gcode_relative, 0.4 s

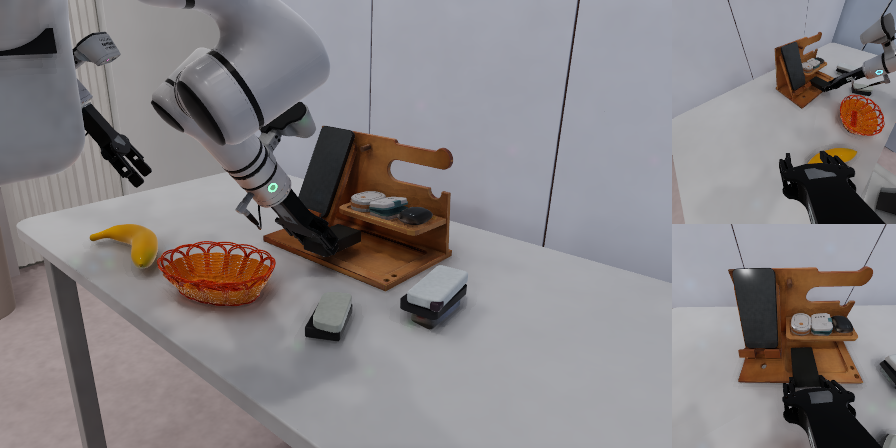R 407 -62 44, 64 3 -77, 5 -100 0, 50. L 293 252 119, 44 -37 -82, -65 -76 0, 61. Camera -152 -612 371, 69 63 -35, 67 -74 0

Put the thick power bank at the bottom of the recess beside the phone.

T1 G91 G1 X29.4 Y-0.1 Z-7.5 A0.1 B0.0 C0.0 S39.4
T2 G91 G1 X0.0 Y0.0 Z0.0 A0.0 B0.0 C0.0 S62.0
